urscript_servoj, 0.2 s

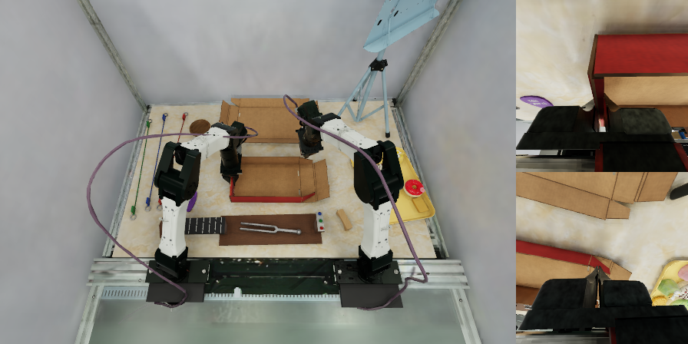R joints 22 116 92 -42 4 11, 423 -139 69, 37 9 -93, 17 -98 -3, 0. L joints -24 124 92 -61 1 -23, 329 144 18, -6 -1 -100, -2 -100 1, 8. Camera -162 0 960, 50 4 -87, 1 -100 -4
servoj([0.3822, 2.0329, 1.5997, -0.7376, 0.0675, 0.1907]) # right
rq_move(255) # right
servoj([-0.4193, 2.1688, 1.6144, -1.0630, 0.0235, -0.4041]) # left
rq_move(231) # left

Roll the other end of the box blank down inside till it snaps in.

servoj([0.4026, 2.0011, 1.4748, -0.5793, 0.1345, 0.2299]) # right
rq_move(255) # left
